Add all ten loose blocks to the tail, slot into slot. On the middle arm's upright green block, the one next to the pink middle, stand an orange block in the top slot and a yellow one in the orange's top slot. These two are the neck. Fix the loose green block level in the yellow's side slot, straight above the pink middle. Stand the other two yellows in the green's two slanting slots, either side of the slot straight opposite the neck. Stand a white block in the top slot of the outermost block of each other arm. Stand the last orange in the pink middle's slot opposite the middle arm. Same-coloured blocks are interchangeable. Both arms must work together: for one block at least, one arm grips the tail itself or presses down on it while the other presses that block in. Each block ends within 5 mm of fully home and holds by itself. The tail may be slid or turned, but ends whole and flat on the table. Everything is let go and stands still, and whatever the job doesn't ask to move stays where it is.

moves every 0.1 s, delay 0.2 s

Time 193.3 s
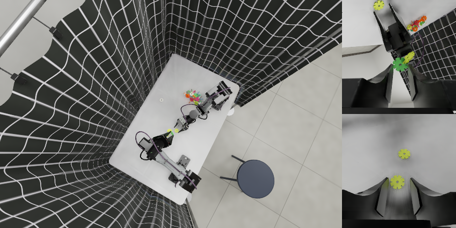C578 R511842289425530442439500579044 L500804281537570560454458578030

R497501499
R499503501500502500500
R501507502
R502509503502502497500
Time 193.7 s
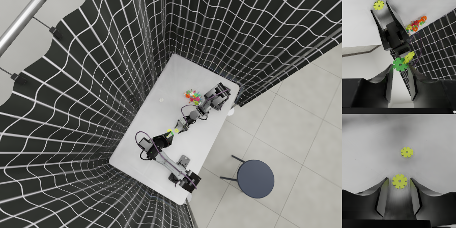C578 R511843289424528441439500579044 L500804281537570560454458578030

R502511504502501497500
R503511504502501497500
R503511504502501497500
R503511504502501497500
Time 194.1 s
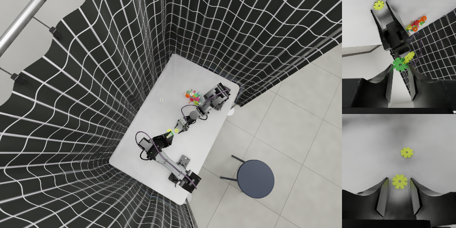C578 R510843289424528441439500579044 L500804281537570560454458578030

R503511504503501496500
R503511504503501496500
R503511504503501496500
R503511504503501496500
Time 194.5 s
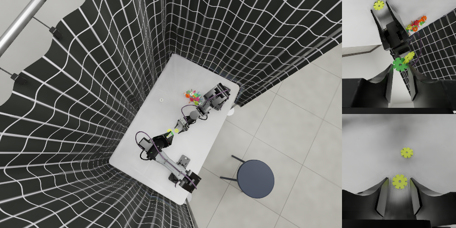C578 R510843289424528441439500579044 L500804281537570560454458578030

R503510504503501496500
R502510503502501496500
R502510503502501496500
R502509503502501497500
R502509503502501497500
R502508503502501497460
R502508503502501497460
R503508502502500497471
R503508502502500497471
R503508502502500497471
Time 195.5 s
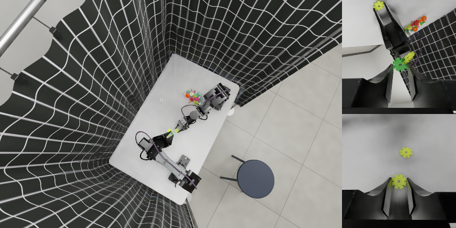C578 R510843289423528442440500580030 L500804281537570560454458578030

R496490497498500503490 L502499503500498495490
R490471493493500510490 L503498505499496490490
R491467494494500509490 L506498509497494482490
R493465495495500507490 L508497512496492477490
R492455497496502508490 L511496515494491470490
R491446497496503509490 L514495516492490466490
